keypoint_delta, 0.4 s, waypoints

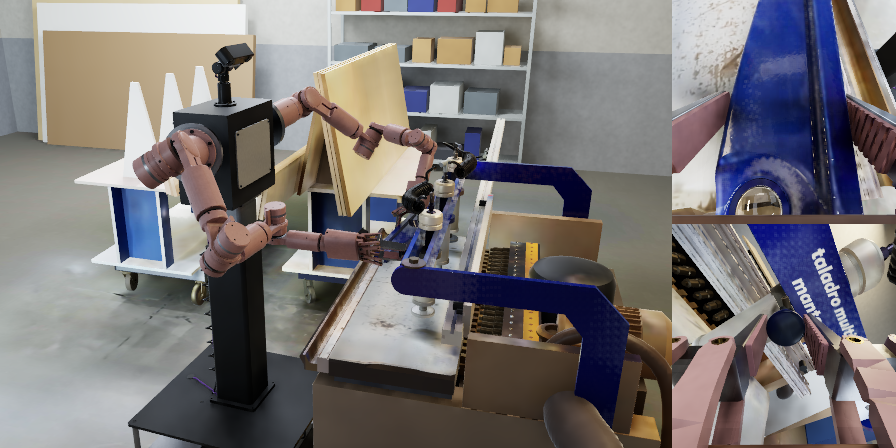R 160 621 1500, 96 1 -28, -13 -86 -48, 32. L 244 790 2063, -26 77 -58, -92 0 40, 80. Camera 806, 0 34 94, 100 0 0

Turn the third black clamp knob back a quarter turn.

R500499500505535520494465481 L500500500536500484464500516
